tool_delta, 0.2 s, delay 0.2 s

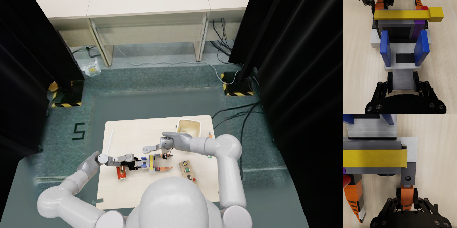R -75 1268 349, -16 99 -1, -8 0 100, 20. L -237 1273 289, 77 63 5, 7 -1 -100, 36. Camera 1299, -1 89 46, 100 2 0

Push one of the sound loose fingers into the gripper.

R510500502500501499480 L498497499501499499464
